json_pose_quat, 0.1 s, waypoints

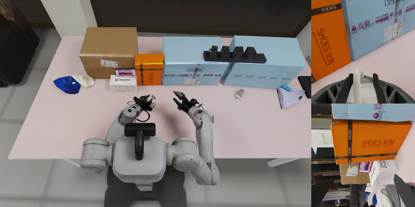R 453 -205 222, 78 60 -19, -15 -12 -98, 82. L 462 -39 188, 77 -51 -40, -58 -81 -8, 30. Camera -189 -46 1276, 48 -2 -88, -1 -100 2
{"right": {"position": [0.453, -0.205, 0.222], "rotation": [0.573, -0.692, 0.338, -0.281], "gripper": 0.082}, "left": {"position": [0.462, -0.039, 0.188], "rotation": [0.134, 0.789, -0.276, 0.533], "gripper": 0.030}}

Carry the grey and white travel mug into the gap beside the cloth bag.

{"right": {"position": [0.454, -0.205, 0.223], "rotation": [0.573, -0.692, 0.338, -0.280]}, "left": {"position": [0.472, -0.043, 0.183], "rotation": [0.132, 0.785, -0.279, 0.537]}}
